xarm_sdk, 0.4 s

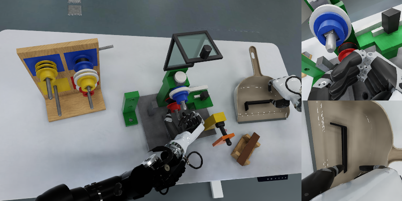R 475 -429 67, 25 6 -97, 96 10 25, 29, tips -33 98 197, -38 153 215, -44 110 161, -64 116 153, -85 122 146. L 396 -36 80, 86 17 -47, 0 -94 -35, 53, tips 39 99 193, 42 182 205, 46 120 151, 68 124 144, 89 128 137. Camera 146 195 762, 39 -19 -90, -7 -98 18
right.set_servo_cartesian([474.8, -428.9, 67.4, 165.4, -1.8, 96.2])
right.set_gripper_position(263)
right.move_thumb(-33.4, 98.3, 196.5)
right.move_index(-37.7, 152.5, 215.3)
right.move_middle(-43.6, 110.2, 160.7)
right.move_ring(-64.3, 115.7, 152.8)
right.move_little(-85.1, 121.5, 145.8)
left.set_servo_cartesian([395.9, -36.2, 79.5, -143.5, -53.9, -31.2])
left.set_gripper_position(471)
left.move_thumb(39.2, 98.8, 193.2)
left.move_index(41.8, 182.5, 204.8)
left.move_middle(46.2, 119.6, 151.4)
left.move_ring(67.6, 124.2, 144.1)
left.move_little(88.6, 127.8, 136.7)

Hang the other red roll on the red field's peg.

right.set_servo_cartesian([474.8, -428.9, 67.4, 165.5, -1.8, 96.3])
right.set_gripper_position(289)
right.move_thumb(-33.4, 98.5, 196.4)
right.move_index(-37.8, 152.2, 215.2)
left.set_servo_cartesian([410.8, -33.0, 80.0, -143.3, -54.0, -31.2])
left.set_gripper_position(522)
left.move_thumb(39.2, 99.0, 193.2)
left.move_index(41.9, 182.0, 204.9)
left.move_little(88.5, 127.8, 136.7)
